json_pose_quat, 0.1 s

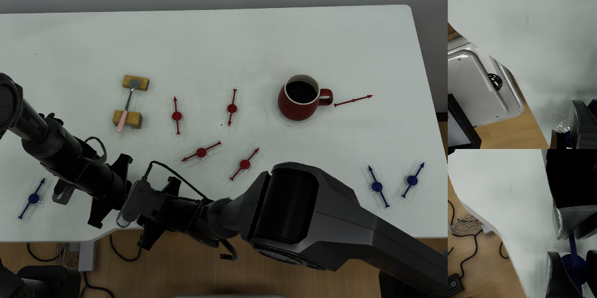R 179 175 40, 28 65 -71, 92 -40 0, 22. L 194 208 45, -6 -16 -99, 93 -36 0, 8. Camera -1 5 855, 35 0 -94, -2 -100 -1
{"right": {"position": [0.179, 0.175, 0.040], "rotation": [0.210, -0.771, -0.508, -0.321], "gripper": 0.022}, "left": {"position": [0.194, 0.208, 0.045], "rotation": [0.048, 0.821, 0.565, -0.070], "gripper": 0.008}}

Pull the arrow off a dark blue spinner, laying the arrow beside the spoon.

{"right": {"gripper": 0.012}, "left": {"position": [0.195, 0.208, 0.050], "rotation": [0.048, 0.820, 0.566, -0.070], "gripper": 0.000}}
